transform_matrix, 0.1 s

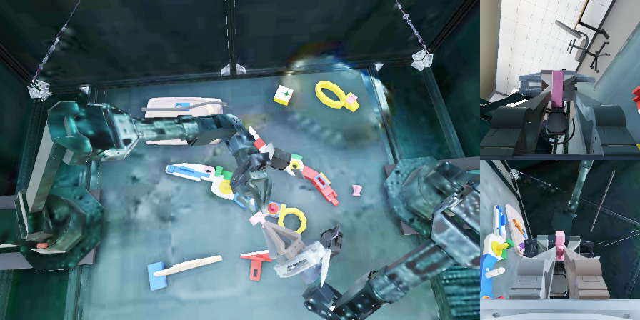R -68 -34 169, 83 55 10, 10 -31 94, 9. L -33 -23 167, -97 -25 2, -10 34 -93, 30. Camera -168 27 795, 37 -3 -93, -9 -100 -1
right matrix: -0.554 0.098 0.827 -0.068 0.771 -0.313 0.554 -0.034 0.313 0.945 0.097 0.169; gripper: 0.009
left matrix: -0.228 -0.103 -0.968 -0.033 0.907 0.341 -0.249 -0.023 0.355 -0.935 0.016 0.167; gripper: 0.030

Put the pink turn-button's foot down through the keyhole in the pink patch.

right matrix: -0.553 0.100 0.827 -0.069 0.771 -0.314 0.554 -0.034 0.315 0.944 0.097 0.169; gripper: 0.000
left matrix: -0.228 -0.103 -0.968 -0.033 0.907 0.340 -0.250 -0.023 0.355 -0.935 0.016 0.167; gripper: 0.026
